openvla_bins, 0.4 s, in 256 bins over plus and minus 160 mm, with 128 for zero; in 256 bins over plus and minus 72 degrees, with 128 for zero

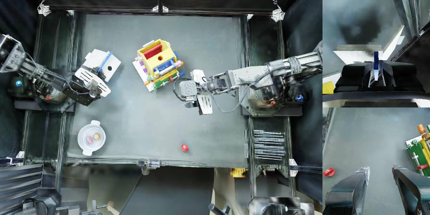R 79 -27 838, -62 25 74, -18 -97 18, 30. L -272 -166 1003, -7 -59 80, -67 -56 -48, 7. Camera 1064, 1 -19 -98

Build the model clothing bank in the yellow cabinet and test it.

90 175 150 128 127 112 124 154 192 101 141 129 149 0
